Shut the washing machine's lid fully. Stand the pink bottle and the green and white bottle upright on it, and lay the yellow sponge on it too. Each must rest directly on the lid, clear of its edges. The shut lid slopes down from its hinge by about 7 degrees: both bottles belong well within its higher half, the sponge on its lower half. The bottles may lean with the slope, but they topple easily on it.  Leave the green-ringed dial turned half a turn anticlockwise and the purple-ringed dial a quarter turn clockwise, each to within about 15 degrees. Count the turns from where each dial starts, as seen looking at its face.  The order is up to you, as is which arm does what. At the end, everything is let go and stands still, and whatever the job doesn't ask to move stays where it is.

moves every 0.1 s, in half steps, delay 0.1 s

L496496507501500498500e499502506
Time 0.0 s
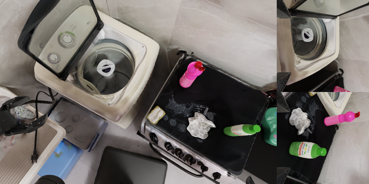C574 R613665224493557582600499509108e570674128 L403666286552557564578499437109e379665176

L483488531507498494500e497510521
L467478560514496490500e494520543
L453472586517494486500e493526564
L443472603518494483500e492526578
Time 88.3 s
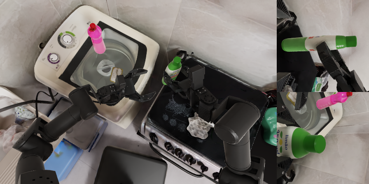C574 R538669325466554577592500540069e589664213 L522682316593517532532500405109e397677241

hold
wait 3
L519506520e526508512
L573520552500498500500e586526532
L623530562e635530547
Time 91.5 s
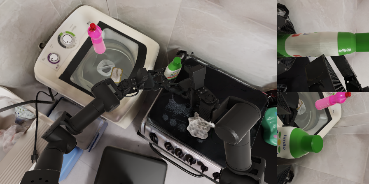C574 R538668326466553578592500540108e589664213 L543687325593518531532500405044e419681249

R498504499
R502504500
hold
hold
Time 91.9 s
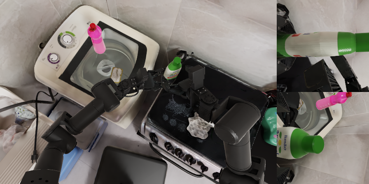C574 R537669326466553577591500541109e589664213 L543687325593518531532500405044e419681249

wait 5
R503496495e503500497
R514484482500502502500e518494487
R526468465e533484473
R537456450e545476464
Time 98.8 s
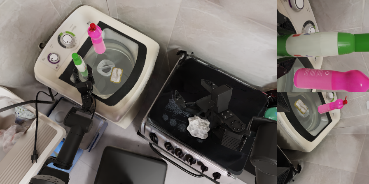C574 R547654304466553578592500540108e604654199 L420713351475507597596511524054e412694208

hold
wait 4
L500500500500500500540
L500500500500500500540
L500500500500500500540
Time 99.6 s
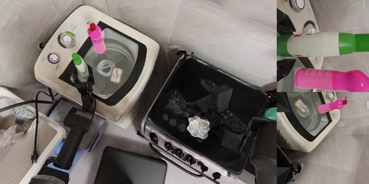C574 R547654304466553578592500540108e604654199 L420713351475507597596511524072e411694208

L500500500500500500527
L500500500500500500515
L500500500500500500507
hold
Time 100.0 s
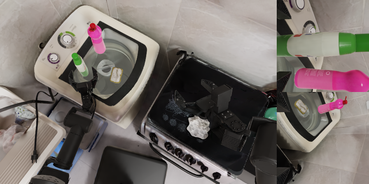C574 R547654304466553578592500540108e604654199 L420713351475507597596512524107e411694208

hold
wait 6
L503496489e498500490
L512488458e491498463
L521476425e484494434
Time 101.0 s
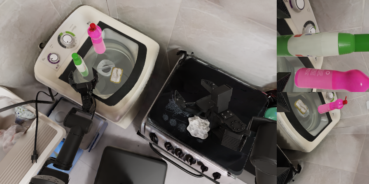C574 R547654304466553578592500540108e604654199 L420712349475507597596512524109e411694205

L528470405e480488418
L526468407e481484422
L519478436e487486446
L507490471e494494477
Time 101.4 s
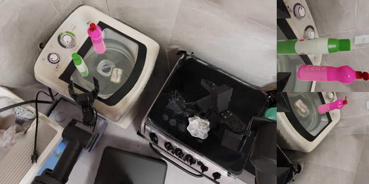C574 R547654304466553578592500540108e604654199 L424707333475507597596512524109e408692193

L502498493
hold
hold
hold
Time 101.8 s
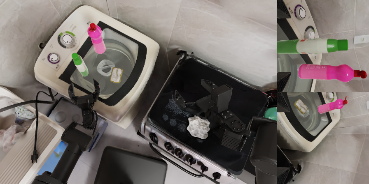C574 R547654304466553578592500540108e604654199 L425706330475507597596512524109e407691190

hold
hold
hold
hold
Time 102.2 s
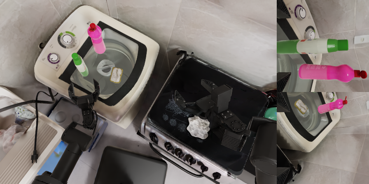C574 R547654304466553578592500540108e604654199 L425706330475507597596512524109e407691190

hold
hold
hold
hold
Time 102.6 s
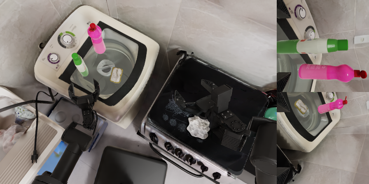C574 R547654304466553578592500540108e604654199 L425706330475507597596512524109e407691190

hold
hold
hold
hold
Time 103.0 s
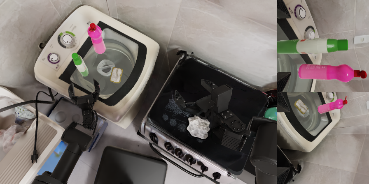C574 R547654304466553578592500540108e604654199 L425706330475507597596512524109e407691190

done
